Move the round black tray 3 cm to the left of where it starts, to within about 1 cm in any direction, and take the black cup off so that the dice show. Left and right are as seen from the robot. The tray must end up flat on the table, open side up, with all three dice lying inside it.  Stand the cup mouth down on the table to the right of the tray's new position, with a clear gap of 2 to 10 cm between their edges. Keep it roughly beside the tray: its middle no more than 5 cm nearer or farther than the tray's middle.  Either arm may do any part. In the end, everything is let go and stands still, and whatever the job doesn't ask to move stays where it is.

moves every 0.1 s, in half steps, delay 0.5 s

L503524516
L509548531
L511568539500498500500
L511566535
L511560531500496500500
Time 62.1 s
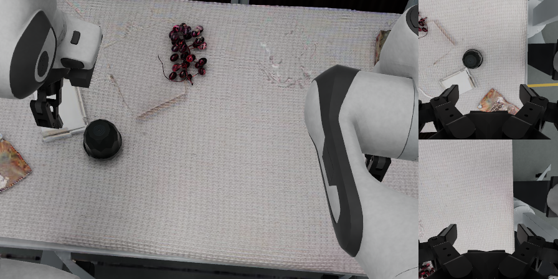C563 R564732361499600498482498402085e544647245 L441730384501600501484501401085e421646268

L508542519
L508546519
L506552520
L508570523500498500500
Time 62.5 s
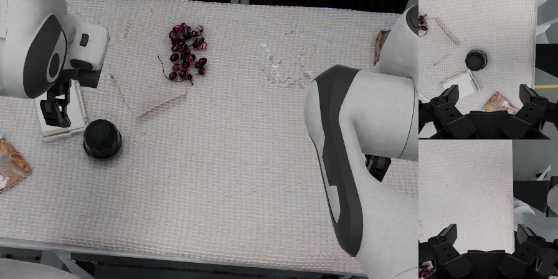C563 R564732361499600498482498402085e544647245 L442742391501600501485501401085e423642277

L506552520
L505544516
L503544514500498500500
L505560514
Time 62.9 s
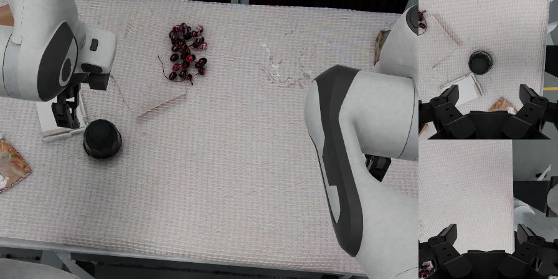C563 R564732361499600498482498402085e544647245 L443750394501600501486501401085e424640286

L505552514
L503524508
L501516506500498500500
L500520504
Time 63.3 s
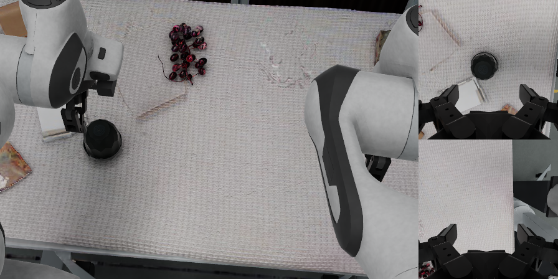C563 R564732361499600498482498402085e544647245 L444763398501600500487500401085e426639298

L503526506
L502520504
L500512504
L500512504
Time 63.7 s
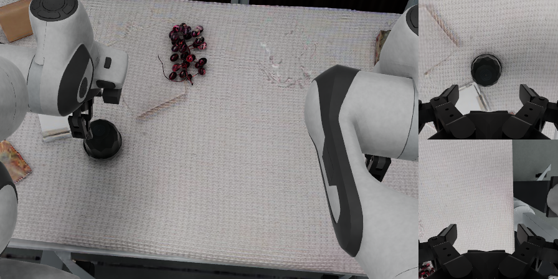C563 R564732361499600498482498402085e544647245 L445770399501600500488500401085e428639306

L500516504
L500516504500498500500
L500510502
hold
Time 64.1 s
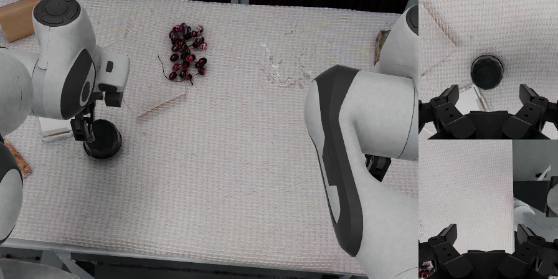C563 R564732361499600498482498402085e544647245 L445775400501600500488500401085e428639310

hold
hold
L502530504
L502556504
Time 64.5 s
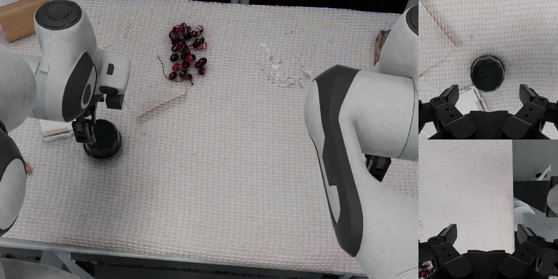C563 R564732361499600498482498402085e544647245 L445777400501600500489500401085e429639312

L502558504
L500542504
L500528504
L500532500
L500532502
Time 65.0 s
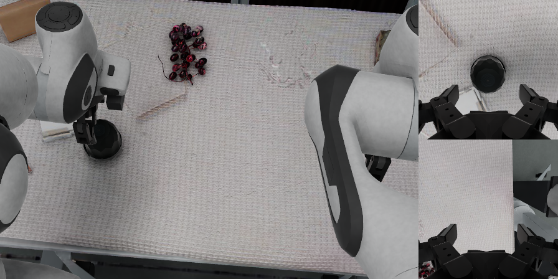C563 R564732361499600498482498402085e544647245 L445783400501600500489500401085e429640316

L500520502
L500510502
L498512502
L498514502
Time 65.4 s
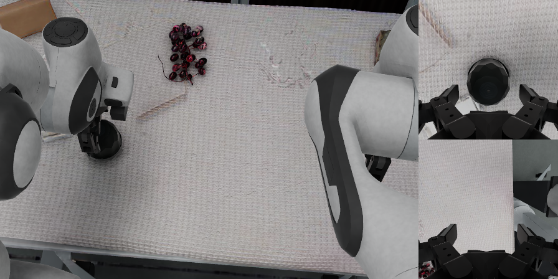C563 R564732361499600498482498402085e544647245 L445791400501600500489500401085e431642325

L500516502
L500516502
L500508502
L500506502500500502460
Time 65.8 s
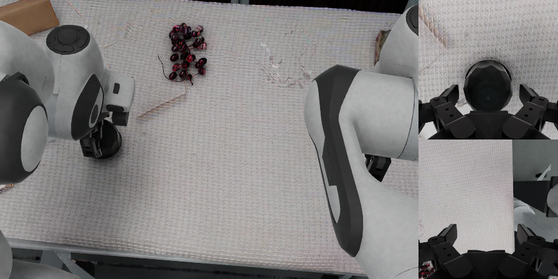C563 R564732361499600498482498402085e544647245 L445794401501600500489500401085e431644329

L500502502500500502460
L500502500500500500460
L498502500500500500460
L498502500500500500460
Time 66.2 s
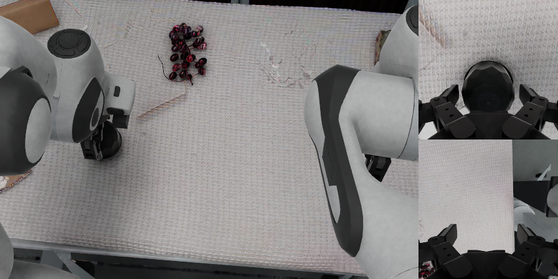C563 R564732361499600498482498402085e544647245 L445797401501600500489500401085e432644331

L498502500500500500460
L498502500500500500460
hold
L490502499
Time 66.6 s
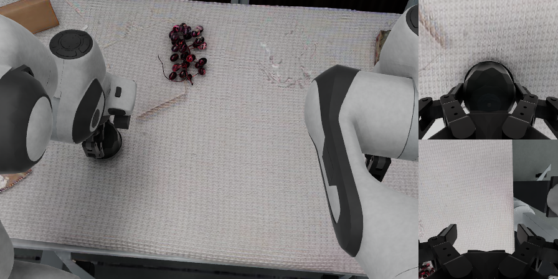C563 R564732361499600498482498402085e544647245 L445797401500600500489500401068e432645332

L482500500
L470500499
L468500497
L474500496
L480500496
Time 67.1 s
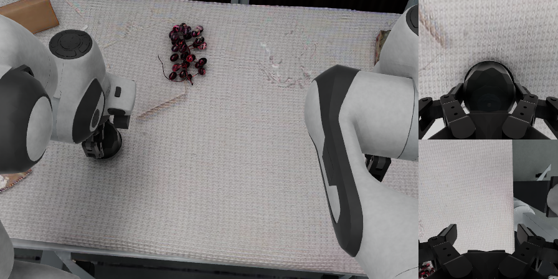C563 R564732361499600498482498402085e544647245 L445797401500600500489500401068e432645332

L488498497
L492496497
L498486498
L500476498
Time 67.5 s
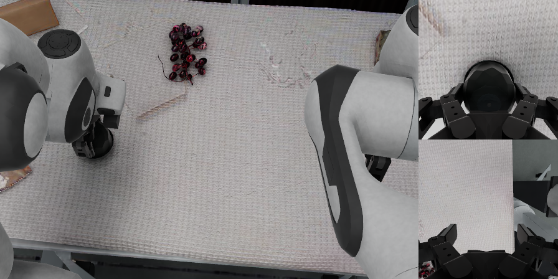C563 R564732361499600498482498402085e544647245 L439797401500600500489500401068e430644332

L500460498
L500452498
L500468498
L502488498
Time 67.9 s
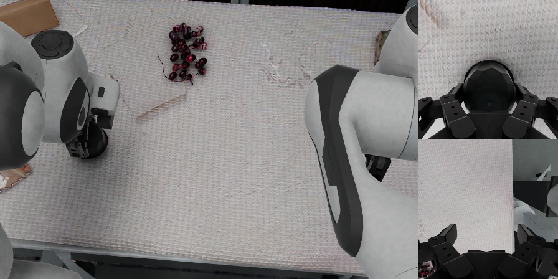C563 R564732361499600498482498402085e544647245 L438796401500600500489500401068e430644330

L502504498
hold
L502496502
L502496500
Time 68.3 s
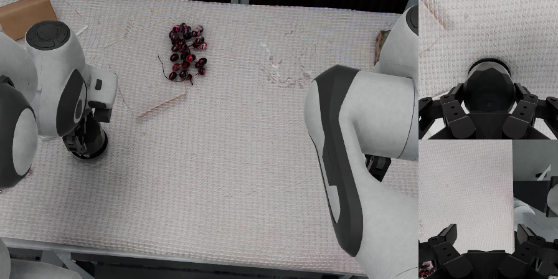C563 R564732361499600498482498402085e544647245 L437789401500600500489500401068e429642325

hold
hold
hold
L524498496
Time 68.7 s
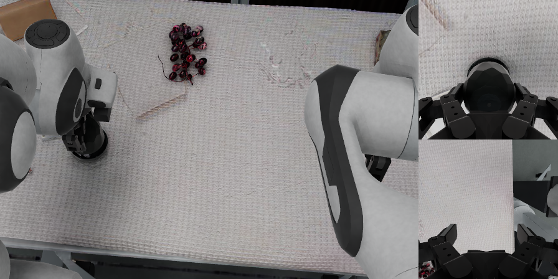C563 R564732361499600498482498402085e544647245 L437789401500600500489500401068e429642324

L550498494
L572500492
L572502494
L560504497
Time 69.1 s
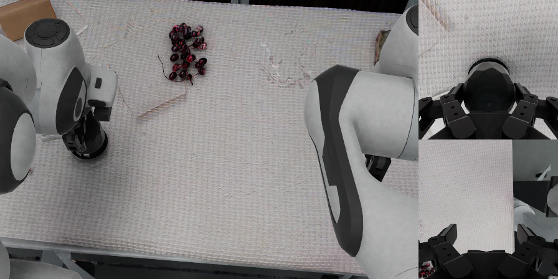C563 R564732361499600498482498402085e544647245 L438789401500600500489500401068e429642324

L560510497
L558516495
L554516497
L536512501
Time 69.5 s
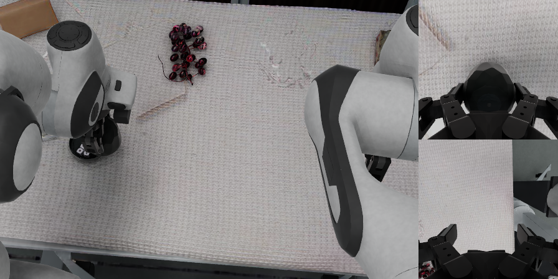C563 R564732361499600498482498402085e544647245 L450789399500600500489500401068e432642324

L520516502
L514522501
L514524501
L514518503
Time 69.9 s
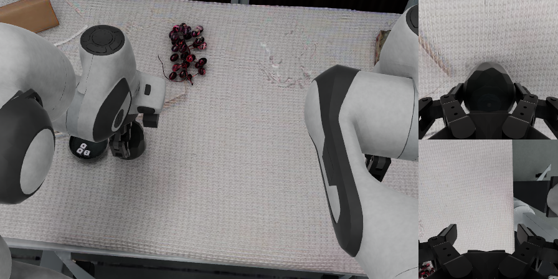C563 R564732361499600498482498402085e544647245 L462791398501600500489500401068e434643326

L510512503
L506510501
L502512502
L500514504
